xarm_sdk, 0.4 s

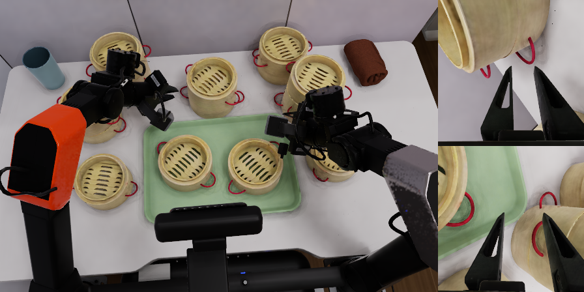R 347 -196 89, 61 39 -69, 79 -25 56, 35. L 470 85 73, 39 -65 -65, -30 58 -76, 20. Camera -31 -15 832, 41 -1 -91, -7 -100 -2
right.set_servo_cartesian([347.2, -195.8, 88.8, 140.7, -27.5, 93.3])
right.set_gripper_position(322)
left.set_servo_cartesian([470.4, 84.8, 72.9, -130.5, 1.9, -150.7])
left.set_gripper_position(188)

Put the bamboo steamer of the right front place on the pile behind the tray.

right.set_servo_cartesian([305.8, -263.9, 102.1, 147.3, -41.2, 65.6])
right.set_gripper_position(327)
left.set_servo_cartesian([483.2, 86.6, 46.2, -131.9, 8.3, -156.0])
left.set_gripper_position(173)
